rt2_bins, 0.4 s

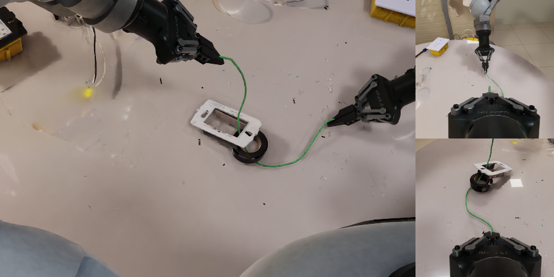R 415 -194 24, -7 67 -74, 100 10 -1, 2. L 411 52 230, 0 -76 -64, -100 1 -1, 2. Camera -17 204 868, 42 -17 -89, -8 -98 15

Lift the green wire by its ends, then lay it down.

0 128 128 129 128 128 128 255 128 128 128 128 128 128 255
